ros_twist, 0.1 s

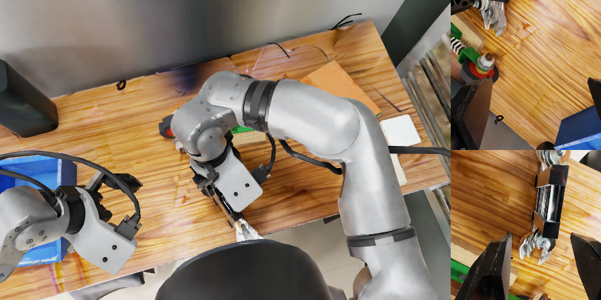R 224 -20 94, -23 -12 -97, -39 92 -2, 48. L 218 140 153, 13 -39 -91, -49 77 -40, 80. Camera 87 15 698, 30 -8 -95, -27 -96 0

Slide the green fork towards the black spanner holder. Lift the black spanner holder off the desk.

right_twist: {linear: {x: 0.038, y: -0.015, z: 0.003}, angular: {x: 0.07, y: -0.30, z: 0.37}}
right_gripper: {position: 0.043}
left_twist: {linear: {x: 0.000, y: 0.000, z: 0.000}, angular: {x: 0.00, y: 0.00, z: 0.00}}
left_gripper: {position: 0.080}
